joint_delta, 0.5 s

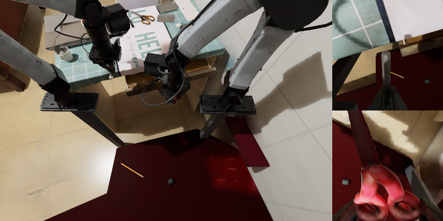R joints 79 90 36 -36 0 36, 41 -105 403, 0 -1 -100, 68 -73 1, 60. L joints -53 81 48 -60 0 -53, 121 147 481, -4 4 -100, 0 -100 -4, 6. Camera -284 -77 957, 43 1 -90, 2 -100 0

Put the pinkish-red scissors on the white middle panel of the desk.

R320443611335498347489 L653579626479501597495
